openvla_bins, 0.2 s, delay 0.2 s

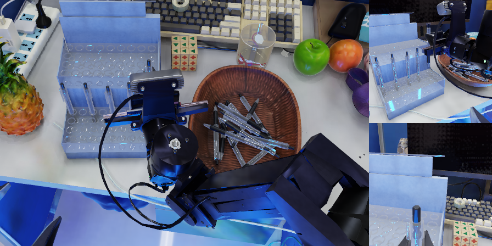R -60 -81 697, -19 -87 45, 98 -15 14, 9. L -216 115 560, 52 -69 50, 85 46 -25, 88. Camera 724, 4 -55 -83

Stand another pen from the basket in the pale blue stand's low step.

128 132 135 128 128 128 0 128 128 128 128 128 128 255
